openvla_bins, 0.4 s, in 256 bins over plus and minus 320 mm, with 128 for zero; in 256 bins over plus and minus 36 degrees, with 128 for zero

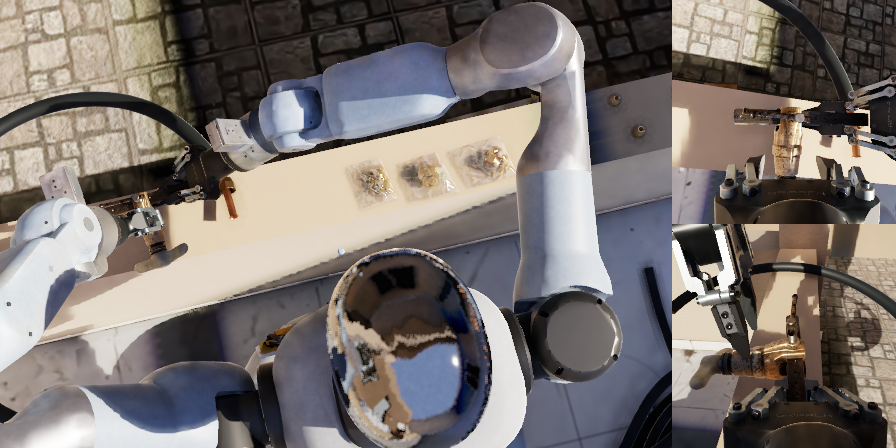R -283 -40 1354, -75 38 54, -33 -92 20, 17. L -297 6 1302, 13 -4 99, 92 -36 -14, 58. Camera 1396, 0 -20 -98

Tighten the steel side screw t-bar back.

128 128 128 128 128 128 0 123 126 111 160 173 122 143
